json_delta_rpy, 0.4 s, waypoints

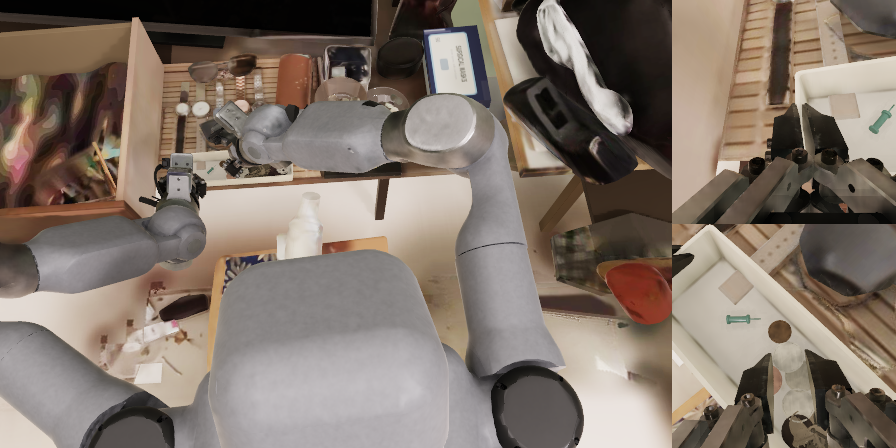R 597 171 20, 31 37 -88, 76 -65 0, 25. L 598 269 34, 80 11 -60, -3 -97 -22, 5. Camera -47 -5 1139, 40 -3 -92, -10 -99 -1

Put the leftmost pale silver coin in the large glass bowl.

{"right": {"position": {"x": -5.0, "y": -1.6, "z": -4.8}, "rotation": {"roll": -0.7, "pitch": 0.5, "yaw": 0.3}, "grip": 0.12}, "left": {"position": {"x": 0.2, "y": -0.1, "z": -0.1}, "rotation": {"roll": 0.3, "pitch": -0.5, "yaw": -0.2}, "grip": 0.01}}
